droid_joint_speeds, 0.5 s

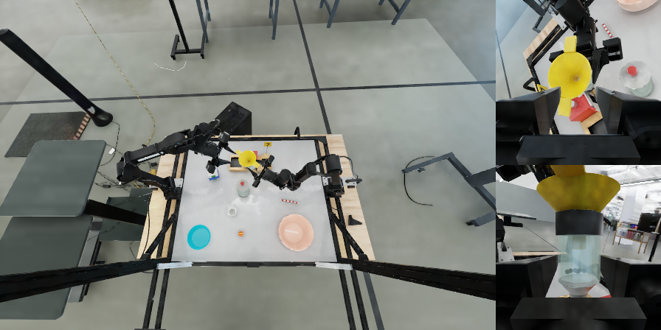R joints -1 114 39 85 29 166, 100 4 185, 52 85 14, 83 -53 17, 48. L joints 21 76 76 -41 18 -122, 80 91 305, -4 -79 -61, -72 45 -54, 42. Camera -295 0 1026, 42 2 -91, 0 -100 -3

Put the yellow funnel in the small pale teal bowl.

[0.00, 0.00, 0.00, 0.00, 0.00, 0.00, 0.92, 0.58, 0.68, 0.55, -0.68, 0.88, 0.53, 0.48]
